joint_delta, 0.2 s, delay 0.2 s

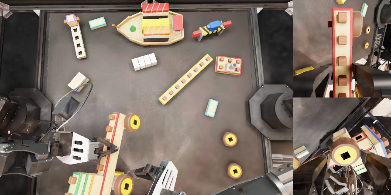R joints 28 12 -1 -35 37 -90, -184 67 238, -1 77 -64, -72 44 54, 51. L joints -24 -22 36 25 41 -126, -97 117 215, -3 -66 -75, 1 -75 66, 31. Camera -29 15 697, 13 0 -99, -1 -100 0

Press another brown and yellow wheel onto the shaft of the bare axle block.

R503503507489492506460 L500500500500500500469
